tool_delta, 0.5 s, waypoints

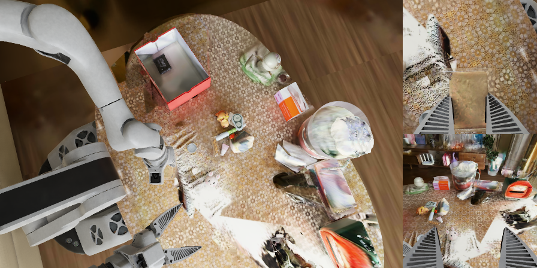R -30 810 -137, 71 63 32, 43 -2 -90, 119. L -132 1028 53, 0 99 -13, -100 0 -2, 60. Camera 1118, 1 99 17, 100 -1 0

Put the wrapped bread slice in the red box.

R500500500500500500501 L452492428502499486499
